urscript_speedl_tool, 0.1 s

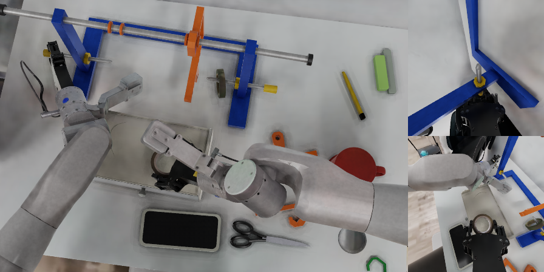R -67 975 207, -58 75 32, 49 0 87, 61. L -321 1039 453, -40 40 82, -9 88 -47, 29. Camera 1100, 0 97 26, 100 0 0

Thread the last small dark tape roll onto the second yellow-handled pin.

speedl(in_tool([0.035, 0.088, 0.004, -0.05, 0.91, -0.15]), a=5) # right
rq_move(182) # right
speedl(in_tool([0.004, 0.003, -0.044, -0.02, 0.01, -0.01]), a=5) # left
rq_move(148) # left
